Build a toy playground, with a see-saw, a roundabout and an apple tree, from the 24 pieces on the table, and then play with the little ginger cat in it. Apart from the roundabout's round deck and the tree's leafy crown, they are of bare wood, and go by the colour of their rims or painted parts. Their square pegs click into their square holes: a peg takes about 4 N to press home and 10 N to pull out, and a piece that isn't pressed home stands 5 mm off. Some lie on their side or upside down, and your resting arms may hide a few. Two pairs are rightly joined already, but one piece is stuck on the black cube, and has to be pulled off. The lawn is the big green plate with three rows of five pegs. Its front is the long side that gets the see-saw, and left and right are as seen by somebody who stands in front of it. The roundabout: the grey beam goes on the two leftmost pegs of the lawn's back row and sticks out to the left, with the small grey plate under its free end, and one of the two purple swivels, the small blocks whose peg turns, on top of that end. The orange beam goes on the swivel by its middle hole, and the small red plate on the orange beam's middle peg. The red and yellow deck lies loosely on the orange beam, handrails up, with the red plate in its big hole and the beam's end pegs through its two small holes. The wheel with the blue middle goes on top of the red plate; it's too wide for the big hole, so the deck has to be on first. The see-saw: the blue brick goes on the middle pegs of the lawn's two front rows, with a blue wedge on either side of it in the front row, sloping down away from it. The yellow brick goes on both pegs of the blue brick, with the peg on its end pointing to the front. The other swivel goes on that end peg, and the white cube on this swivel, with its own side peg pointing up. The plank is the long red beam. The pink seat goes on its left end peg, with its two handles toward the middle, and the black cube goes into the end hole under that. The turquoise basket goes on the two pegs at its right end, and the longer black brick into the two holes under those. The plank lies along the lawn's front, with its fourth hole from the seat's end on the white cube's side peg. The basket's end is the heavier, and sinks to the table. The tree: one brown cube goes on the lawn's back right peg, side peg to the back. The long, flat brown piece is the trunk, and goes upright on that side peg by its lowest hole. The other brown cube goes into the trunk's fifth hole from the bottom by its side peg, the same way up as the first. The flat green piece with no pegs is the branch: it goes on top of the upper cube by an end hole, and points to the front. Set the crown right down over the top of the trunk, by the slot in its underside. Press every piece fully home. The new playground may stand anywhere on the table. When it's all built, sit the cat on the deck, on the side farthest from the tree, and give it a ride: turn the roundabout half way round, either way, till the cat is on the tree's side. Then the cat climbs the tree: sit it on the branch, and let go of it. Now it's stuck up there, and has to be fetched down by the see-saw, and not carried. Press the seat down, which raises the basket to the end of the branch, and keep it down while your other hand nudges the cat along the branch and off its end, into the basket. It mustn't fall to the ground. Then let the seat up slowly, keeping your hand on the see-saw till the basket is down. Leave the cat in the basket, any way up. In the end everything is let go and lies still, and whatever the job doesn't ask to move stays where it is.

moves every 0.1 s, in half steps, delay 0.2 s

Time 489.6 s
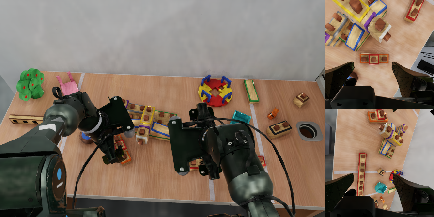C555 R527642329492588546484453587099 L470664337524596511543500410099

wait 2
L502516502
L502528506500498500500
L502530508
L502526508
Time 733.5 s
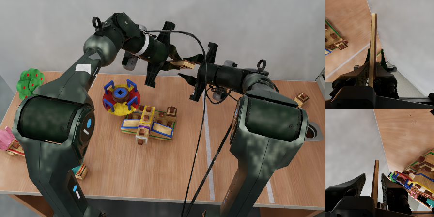C555 R519638389431537562467560427038 L516626380562572531532440574016

L504490500
L502492500
L502494498
hold
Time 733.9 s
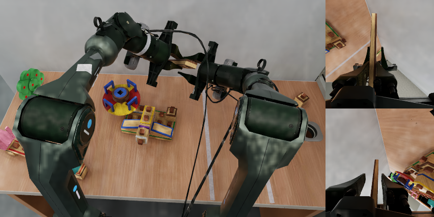C555 R518638390431537562467561428038 L516625380563571531533439572016

hold
hold
hold
hold
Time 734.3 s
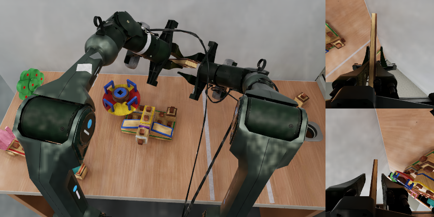C555 R518637390431537562467561428038 L517624379563571531533439572016

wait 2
R488506509
R481512517
R479512519
R485512521
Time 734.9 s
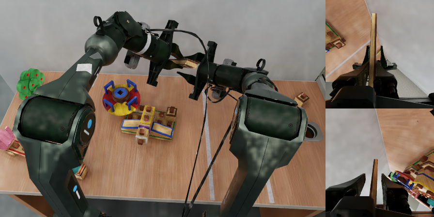C555 R516638390430536561468561427038 L517624379563571531533439572016

R489512521
R491510518
R493510516
R495508514
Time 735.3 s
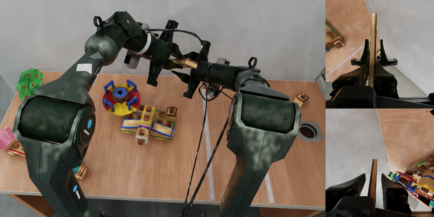C555 R513639393429536561468561427038 L517624379563571531533439572016

R495508514
R495508514
R497508512
R500506508
